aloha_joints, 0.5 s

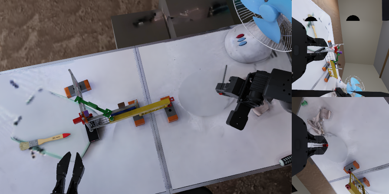R joints -17 -79 42 -108 39 -10 53, 428 -369 82, 35 1 -94, 63 74 24, 12. L joints 27 68 -33 -118 33 -26 26, 358 189 152, 89 -39 -24, -40 -91 -2, 21. Camera 150 21 1112, 32 -11 -94, -33 -94 0
[0.478, 1.186, -0.576, -2.068, 0.569, -0.449, 0.450, 0.19, -0.300, -1.371, 0.727, -1.889, 0.673, -0.182, 0.920, 0.12]

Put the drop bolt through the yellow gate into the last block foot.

[0.478, 1.186, -0.576, -2.068, 0.569, -0.449, 0.450, 0.20, -0.277, -1.426, 0.647, -1.887, 0.282, -0.098, 0.866, 0.00]
